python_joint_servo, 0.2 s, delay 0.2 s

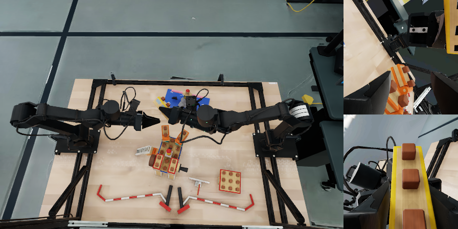R joints 4 94 69 16 28 62, 52 52 310, 41 90 -15, 43 -34 -84, 31. L joints 9 62 27 27 6 -58, 31 87 241, 3 -99 -15, -52 -14 85, 42. Camera -307 13 1034, 42 1 -91, 2 -100 0
right.servo_j([0.065, 1.640, 1.198, 0.272, 0.483, 1.086])
right.gripper.move(0.031)
left.servo_j([0.158, 1.084, 0.474, 0.464, 0.110, -1.008])
left.gripper.move(0.042)

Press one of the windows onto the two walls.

right.servo_j([0.102, 1.649, 1.313, 0.113, 0.486, 0.971])
right.gripper.move(0.000)
left.servo_j([0.095, 1.028, 0.486, 0.364, 0.098, -0.870])
left.gripper.move(0.043)
